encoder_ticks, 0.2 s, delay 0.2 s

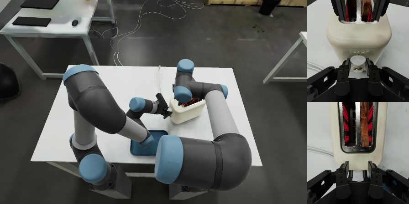R joints -188 -99 124 -114 -90 58, 401 -167 211, 0 0 -100, -91 -42 0, 41. L joints -235 -70 141 -205 -97 7, 379 -117 125, 29 -64 -71, -91 -42 1, 31. Camera -160 -27 1065, 54 1 -84, 2 -100 0
-90,919,3458,746,1026,2707,41,-629,1250,3650,-286,940,2130,31

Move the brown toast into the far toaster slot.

-231,897,3446,744,1059,2545,42,-629,1250,3650,-286,940,2130,17
